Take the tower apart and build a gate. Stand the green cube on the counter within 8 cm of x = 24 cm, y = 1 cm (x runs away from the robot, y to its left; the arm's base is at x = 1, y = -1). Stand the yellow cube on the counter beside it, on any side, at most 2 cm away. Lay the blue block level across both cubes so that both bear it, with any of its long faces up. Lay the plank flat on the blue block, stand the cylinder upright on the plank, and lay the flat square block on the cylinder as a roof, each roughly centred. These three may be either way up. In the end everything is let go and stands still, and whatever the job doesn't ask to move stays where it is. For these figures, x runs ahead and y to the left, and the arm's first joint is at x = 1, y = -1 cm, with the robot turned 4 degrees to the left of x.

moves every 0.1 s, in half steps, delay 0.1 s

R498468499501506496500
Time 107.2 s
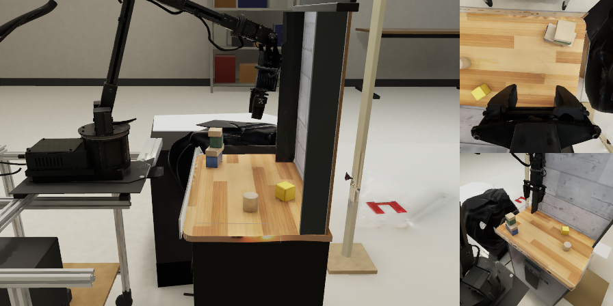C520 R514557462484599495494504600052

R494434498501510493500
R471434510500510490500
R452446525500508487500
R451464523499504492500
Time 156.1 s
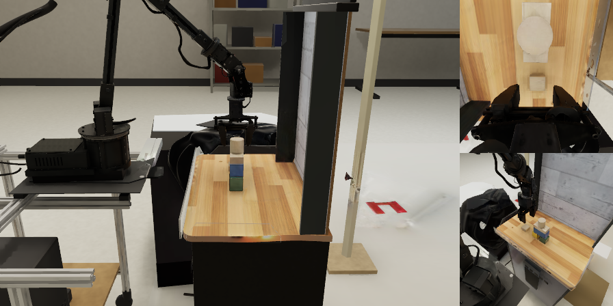C520 R504574461501600499400501500045

R497526513
R498516509
R498514503499498502500
R499514502
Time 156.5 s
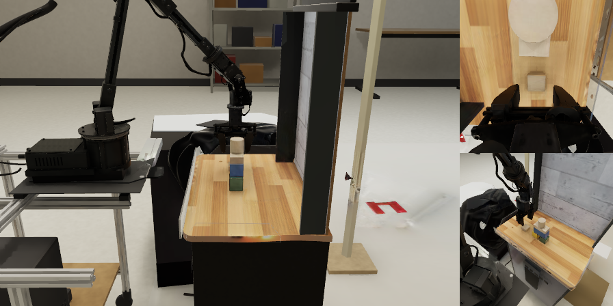C520 R503579463500600498400500500045

R499516502
R499516502
R499514502
R500512500
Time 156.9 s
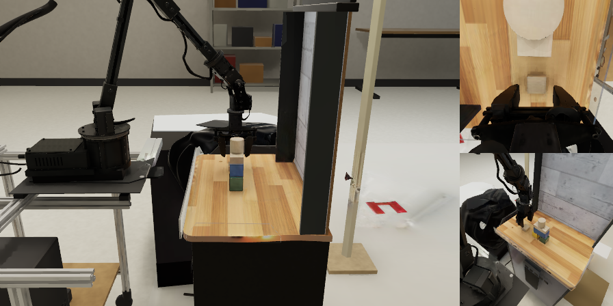C520 R503582463500600498400500499045

R500508500
hold
hold
hold
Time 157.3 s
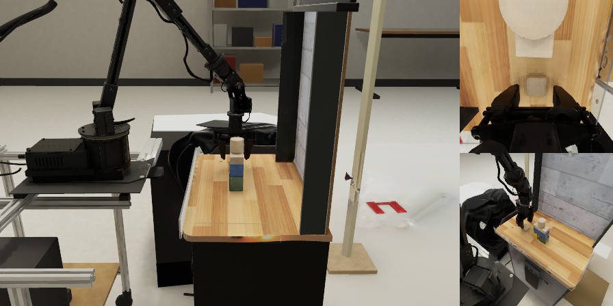C520 R503583463500600498400500499045

R501518493502506501500
R503536490503508500500
R500538490502506501500
R497528495
R499512494500504503473
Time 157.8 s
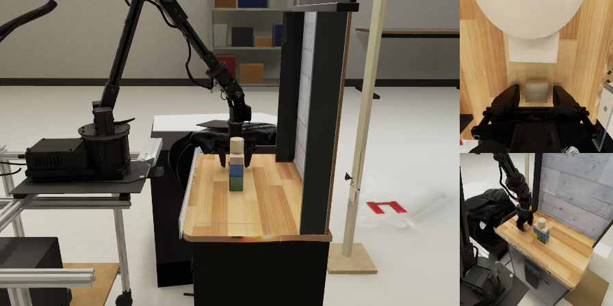C520 R503589463500600498400500499045

R499504494500504503473
R502500494502504501484
R504498495502504501489
R504498495500504500489
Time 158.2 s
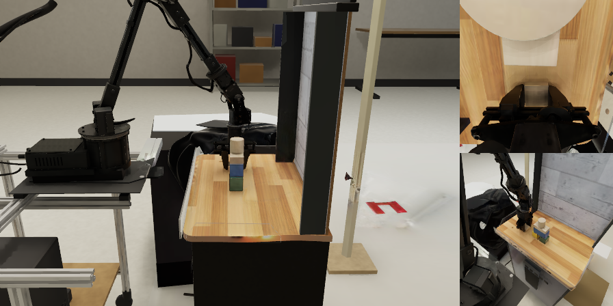C520 R503590463500600499400500500030

R501500496500502500489
R500486497
R499472502
R507446503502500497490
R515424507502500494490
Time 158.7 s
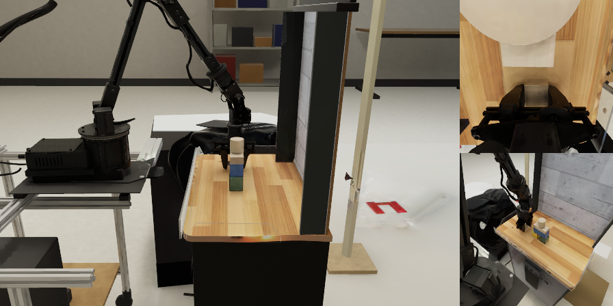C520 R503589463498600498400498500030

R513418506502500494490
R512422504502500494490
R509450502502498494490
R507474501502500494490
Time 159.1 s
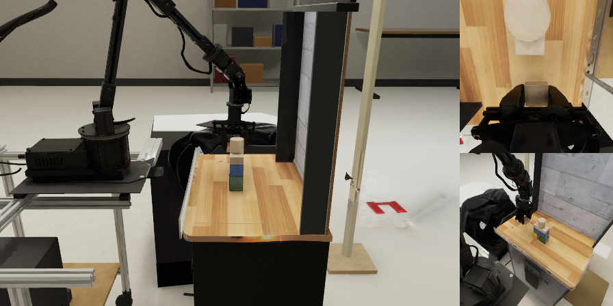C520 R502577463497600498400497501030

R504488501
R503490502
R503490502
R503492502
R503492502
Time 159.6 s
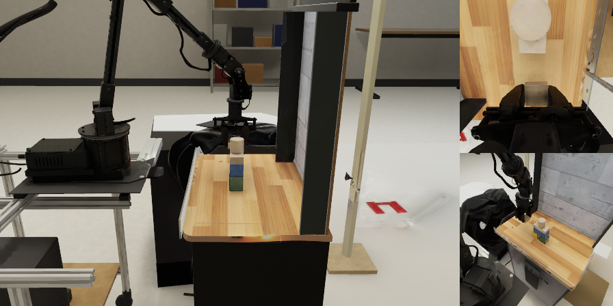C520 R503575463499600499400499501030

R503496500
hold
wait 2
R500474490500498500490
R500450477500498500490
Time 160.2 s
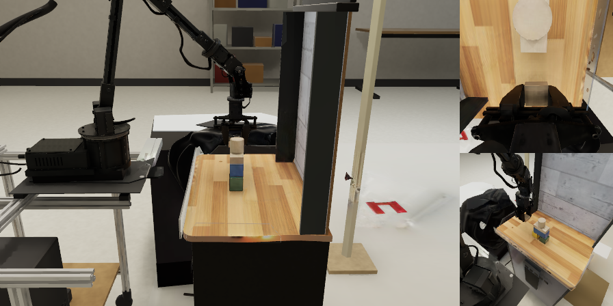C520 R503574463499600499400499501030

R504434450
R505434430
R506454425
R507472437498504496490
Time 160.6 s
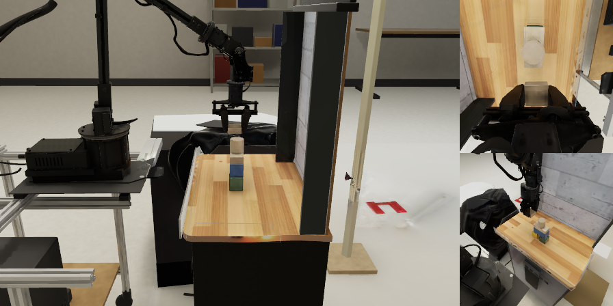C520 R503563454499600500400499499030

R503486448
R502490466
R500504474497500500490
R499516482
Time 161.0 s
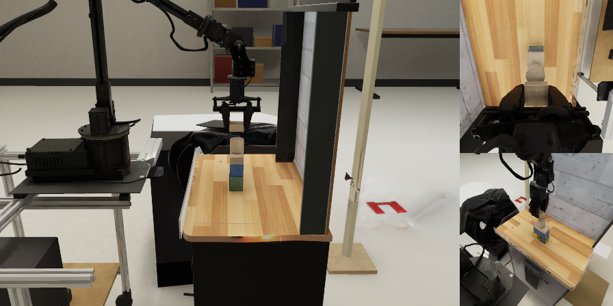C520 R504560446500600500400500502030

R498518486499498502490
R497520485
R499518489499498502490
R497518490
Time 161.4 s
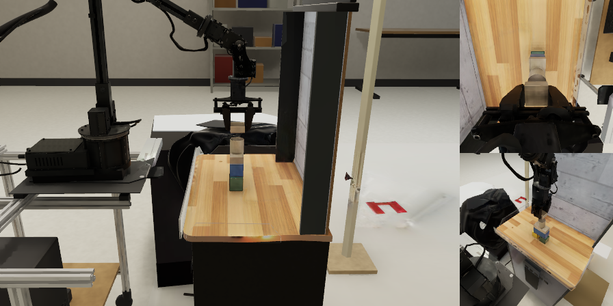C520 R504560444501600500400501501030

R498522493
R497526495
R497522498
R498516499
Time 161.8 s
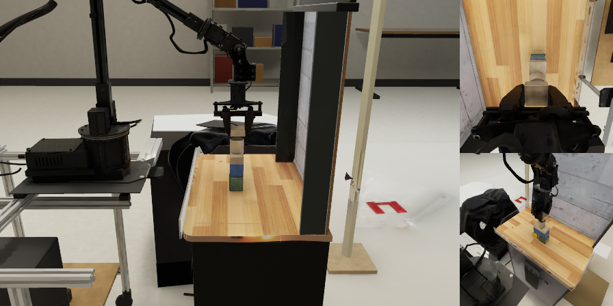C520 R504561443501600499400501501030

R498512499
R498512499
R498512499
R498510499
R497508498
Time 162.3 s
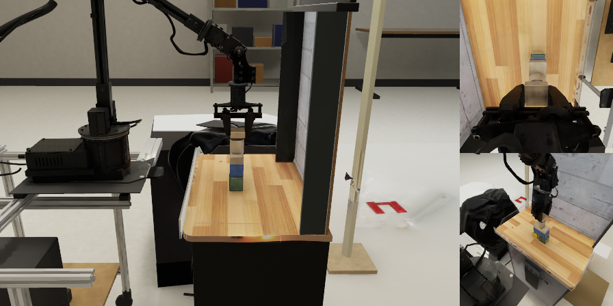C520 R504562443500600499400500501030

R498506499
hold
hold
hold
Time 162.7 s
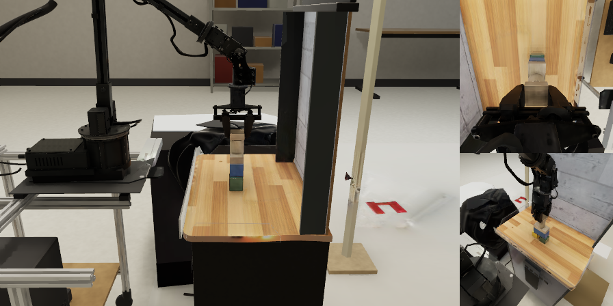C520 R504563443500600499400500501030

hold
R500500500500502500517
R500500500500500500517
R501500498500500500512
hold
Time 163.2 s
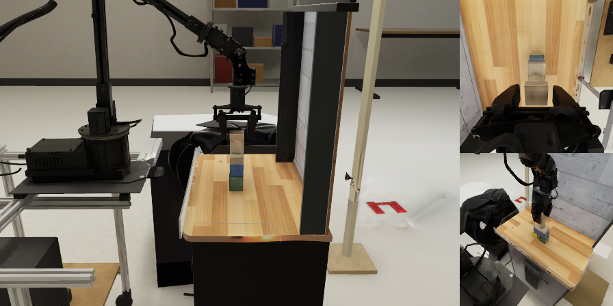C520 R504563443500600499400500501044

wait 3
R503462500500500497507
R503426500501500496507
R486418499
R477412500501500493500
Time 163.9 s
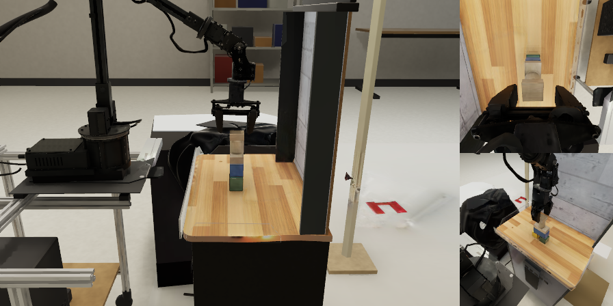C520 R503558443497600499400497501051

R480446499
R496472502
R499488502
R499490502
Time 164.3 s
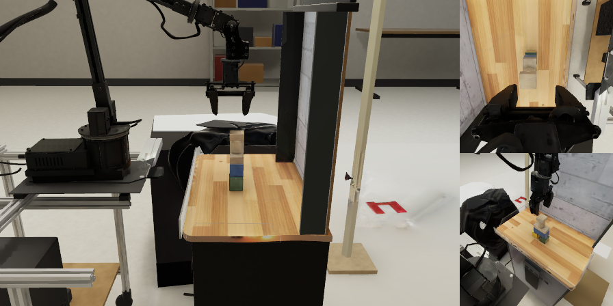C520 R500551442500600499400500501051

R500490503
R499488502
R499490502
R500496500
hold
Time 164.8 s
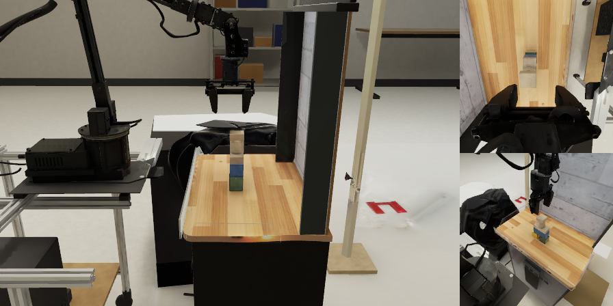C520 R500550442500600499400500501051

hold
hold
hold
hold
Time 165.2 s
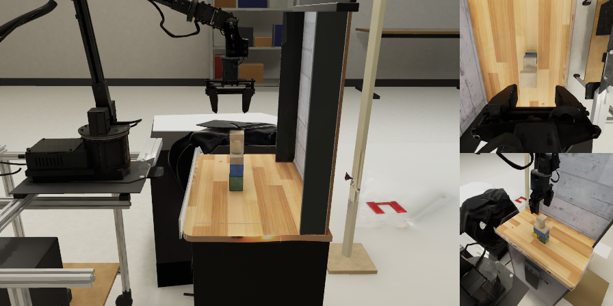C520 R500549442500600499400500501051

hold
hold
hold
hold
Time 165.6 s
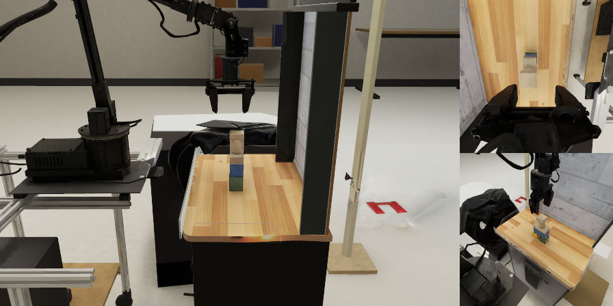C520 R500549442500600499400500501051

hold
hold
hold
hold
